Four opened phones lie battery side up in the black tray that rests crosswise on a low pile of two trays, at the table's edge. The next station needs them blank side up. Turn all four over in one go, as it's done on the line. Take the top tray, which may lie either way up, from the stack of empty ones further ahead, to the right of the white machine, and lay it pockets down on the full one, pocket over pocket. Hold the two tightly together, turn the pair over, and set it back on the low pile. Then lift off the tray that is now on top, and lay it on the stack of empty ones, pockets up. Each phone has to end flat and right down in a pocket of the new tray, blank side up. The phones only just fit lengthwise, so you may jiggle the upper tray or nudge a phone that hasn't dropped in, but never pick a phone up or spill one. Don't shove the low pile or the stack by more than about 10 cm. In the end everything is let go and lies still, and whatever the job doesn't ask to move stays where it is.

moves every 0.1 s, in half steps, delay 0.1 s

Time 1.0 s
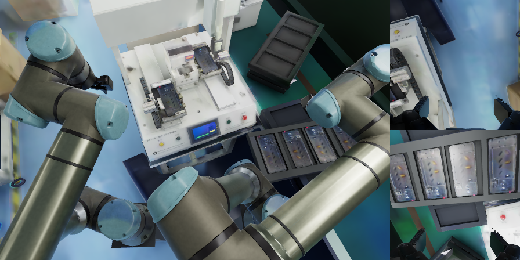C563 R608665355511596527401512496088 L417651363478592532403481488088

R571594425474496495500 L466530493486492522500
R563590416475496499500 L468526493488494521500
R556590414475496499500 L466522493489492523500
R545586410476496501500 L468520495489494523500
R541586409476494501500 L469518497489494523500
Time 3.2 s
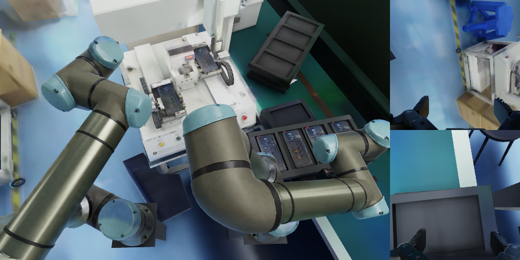C563 R629714306504599483402500480088 L399660361435575510424436487088

R498556537 L483498498500502516500
R492536539498502502500 L481498498500502520500
R484514540500504500500 L478494503501504524500
R481504541 L478494503504504526500
R479498544500504498500 L479492507504506526500
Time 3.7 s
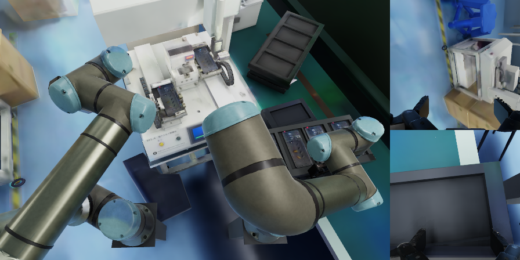C563 R627723314503598483402500482088 L395659361425565512434426488088

R478498546500504502500 L481490508506508525500
R477498544 L484488512506510525500
R500500500500500500500 L500500500500500500500
R500500500 L500500500500500500500
R516500464
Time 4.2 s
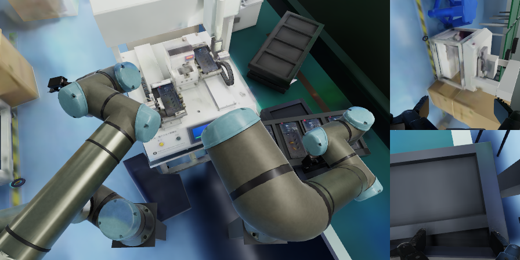C563 R624723319503598482401500483088 L392657363418554517444418488088

R501498496 L497498503502504508500
hold
hold
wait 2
R497500505 L503506493498496492500
R498502511502502502500 L508508490497494486500
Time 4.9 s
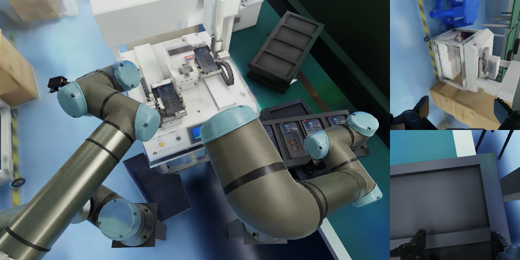C563 R626722317503598482402500483088 L392657363417554517444418488088

R494502518 L503504493498496492500
R493500522 L497498503501502504500
R486498528500502500500 L490492508504506516500
R484498530 L492490510504508520500
R482498537500504500500 L493488514505510523495
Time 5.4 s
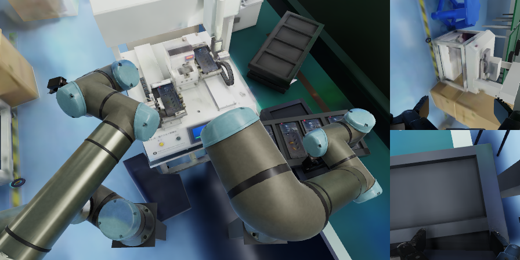C563 R623723321502598483401500484088 L392657363417553517445417488088

R481498541 L494486518505510523495
R479498546500504500500 L497486521507512523494
R478498546502504500500 L499484521507514523500
R479498544502506500500 L506484525507516523500
R477498544 L508482527507518523500
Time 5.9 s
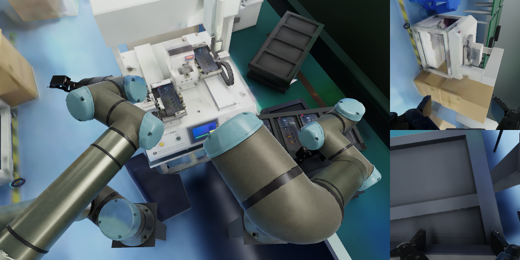C563 R619722330502598483401500487088 L391654367411536528460409488082

R483484533500504500500 L519478537508520525500
R484470522 L524476544506522527500
R493444497 L540470559506526527500
R500428482 L552468566504530528500
R506436480500504502500 L571464578505536530500
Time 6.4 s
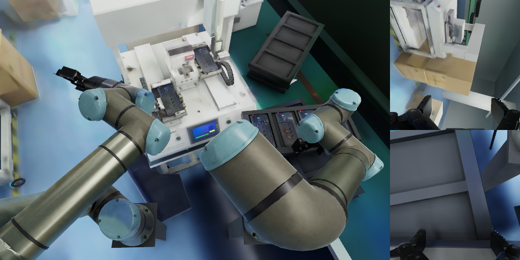C563 R615716334502598482401500489088 L396648376412516544477403489082

R508456490500508502500 L582464584503538530500
R510474506497520507500 L600466588503542530500
R514476515496530509500 L610470586500542529500
R520474526491548516500 L623480583500544529495
R523470532488558519500 L631486579500546527495
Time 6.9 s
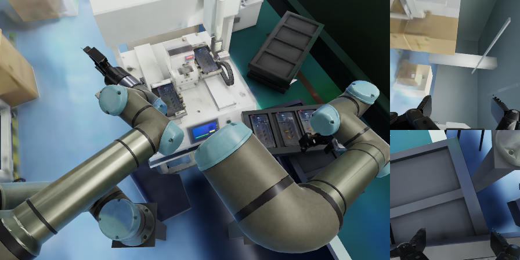C563 R617707333495598481400495503088 L417641395428496570497400491082

R529464539481568523500 L641496573497548525494
R530464541477570524500 L646500568497548523500
R534464542472572523500 L654512558495548522500
R534466542468572522500 L658518548494550520500
R536466543464572520500 L664530537492550518500
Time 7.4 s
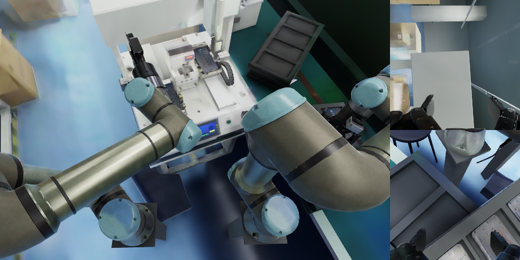C563 R623700342466591475417484554088 L449641410461487591512401492075

R538466543460572521500 L667536530489550517500
R540468540455570520500 L668548518487550515500
R540470540451568519500 L670554509487552515500
R540472540447564518500 L669564493485552514500
R542474542445562519500 L666568483483552514500
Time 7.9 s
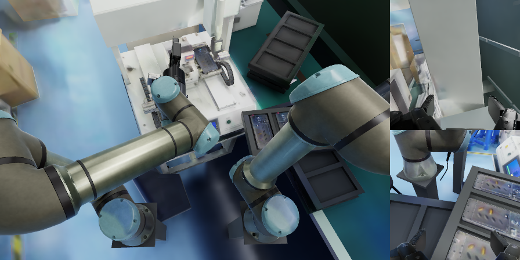C563 R631692351438574473460501592088 L486651415501493600522403493075

R544476541441560519500 L665570475480548513500
R544478541439558520500 L663570476480546511500
R546480539433554519500 L661564486477538507495
R546482539431550520500 L657560496476534503495
R548484539427546521500 L655552516474524502495
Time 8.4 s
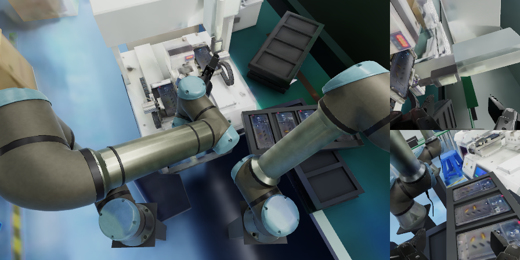C563 R640686360417550475500544590088 L523666411535511593529404500073

R548486540427544521500 L655550531473520500500
R550490538423540521500 L655550551473512498500
R549492536421538524500 L652554558472508496500
R549496534421532524500 L645564562470502496500
R549498534423528523500 L638572559470502496500
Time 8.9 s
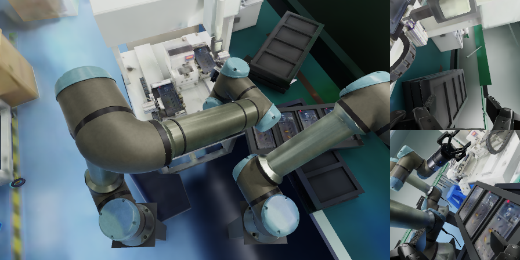C563 R651683368404522483511588547088 L557678419547529584528406517071

R541502528433520521500 L622580552472502496500
R534502523445516519500 L609580545474502495500
R522504516462510513500 L584570535479500497500
R517504511475506508500 L567562526481498498500
R509504504489504505500 L540542516488498501495
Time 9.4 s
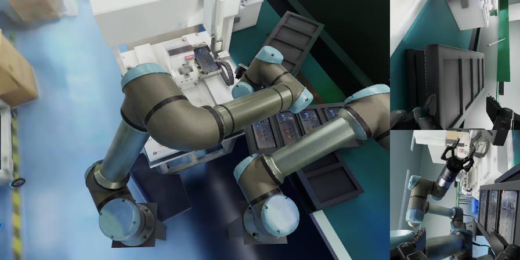C563 R658683373400502491501600503088 L582694430548543576526410535071

R506502501 L527530510492498500495
L511514504498500500495
L507508503
hold
hold
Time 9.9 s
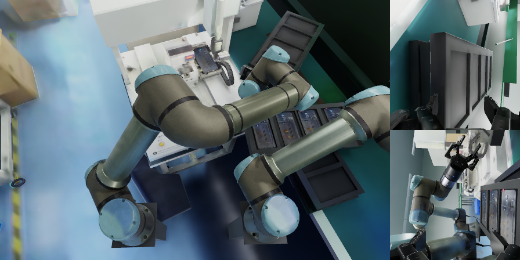C563 R659683374400500492500600500088 L587698431548547574525412539065

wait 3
L505512505
L509524512
L517546523
L521560530498500500500
L523568532
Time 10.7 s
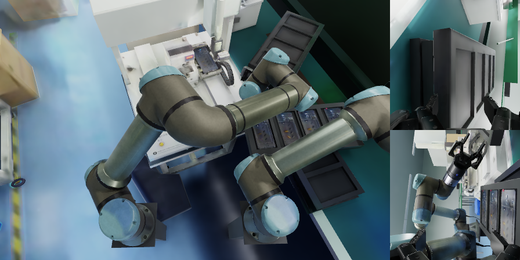C563 R659683374400500492500600500088 L589704434548547574526412539065

L521566528
L512550516
L503536505
L495516497
L493508495
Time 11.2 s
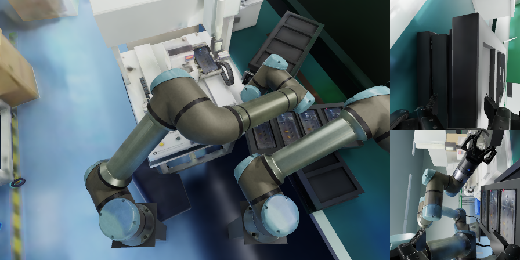C563 R659683374400500492500600500088 L592715438548547574526412540065

L494500491
L493496489
L499496478
L504494472
L507484476
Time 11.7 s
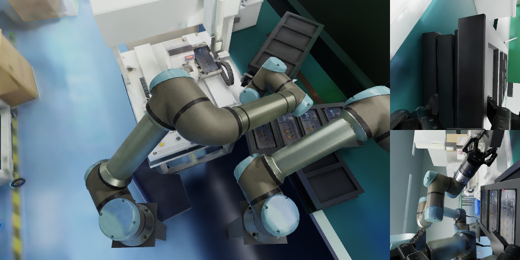C563 R659683374400500492500600500088 L592716435548547574526412540066

L503474487
L499478496
L500486498
L500494500
L500494500
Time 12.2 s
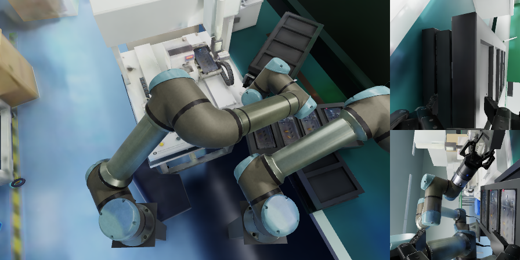C563 R659683374400500492500600500088 L592713432548548574526412540065

L498496500
L498494502
L498496500
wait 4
L501498506503500497500
L502496510509500494500
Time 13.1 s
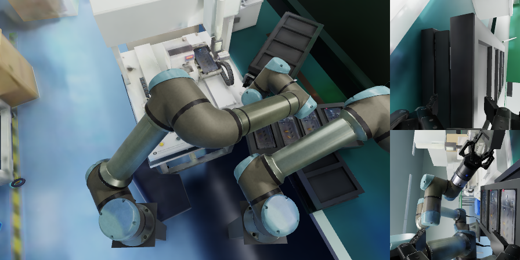C563 R659683374400500492500600500088 L592713432548547574526412540065

L505492521520498487500
L508488527527496484500
L508488525525496484500
L506492517518498490500
L501496506507500496460
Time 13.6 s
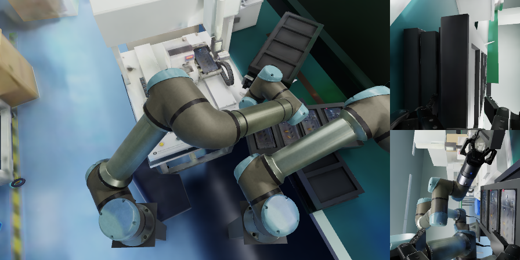C563 R659683374400500492500600500088 L594711437550530581516405526065

L500498502504500499460
L500502500500500500460
L500500500500500500460
L502500500500500500463
L502500500500500500463
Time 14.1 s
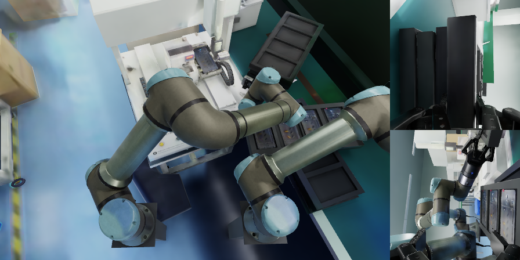C563 R659683374400500492500600500088 L594710438550528582515404524038

L502500500500500500463
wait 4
L500492500503500497490
L500484500507500494490
L498462500516500490490
L498440500522500487490
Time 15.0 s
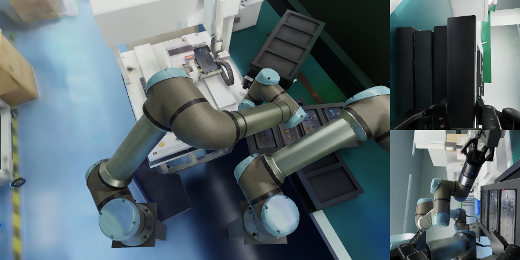C563 R659683374400500492500600500088 L594709438551525582512403521038

L495428495527502484490
L493428487527504484490
L478438464522514487490
L467448444516520490490
L446462416507532494490
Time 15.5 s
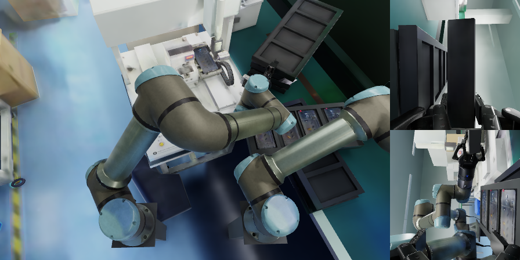C563 R659683374400500492500600500088 L592695434557503582502400503036

L439470401503536497464
L428474389500542500466
L429476387502542500466
L427476385502542500466
L429476385500542498490
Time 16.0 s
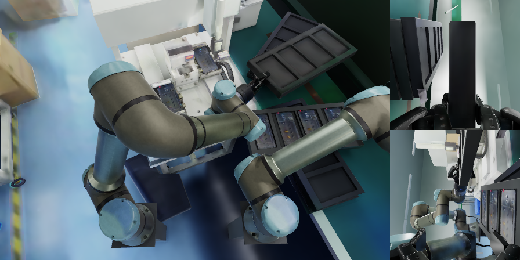C563 R659683374400500492500600500088 L578690411578501562500400500035

L427476385500542500490
L427478385500542500490
L427478385502542500490
L427478385500542498490
L431480395500538500490
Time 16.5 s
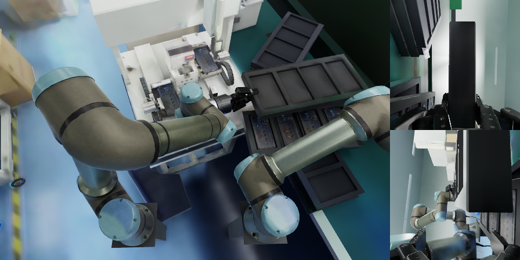C563 R659683374400500492500600500088 L562685385594500534500400500035

L437482403500534500490
L450486423500528500490
L459490435500524500490
L472492457500516500490
L479496470500510500490
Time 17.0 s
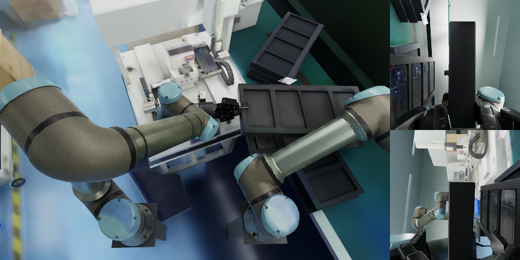C563 R659683374400500492500600500088 L550682367599500510500400501035

L489498488
L495498495
hold
hold
R495500495
R491500488500502500500
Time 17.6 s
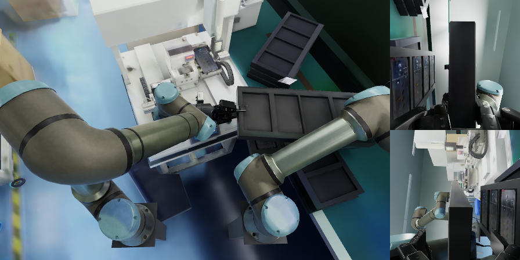C563 R659683374400500492500600500088 L548682364600500507500400501035

R483500471500506500489
R478500458500510500489
R472500449500512500480
R470500449500512498490
R470500449500512498483
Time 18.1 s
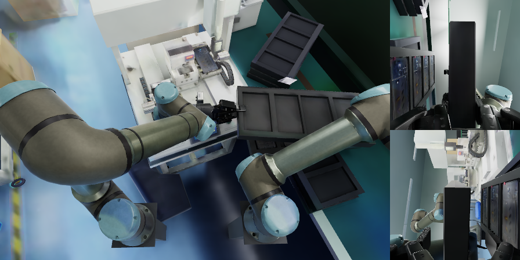C563 R655684366400499498499600500072 L548682364600500507500400501035

R471500451500512498491
R477500462500510500489
R484498475502508500500
R493498489502504500460
R497498495500502500460
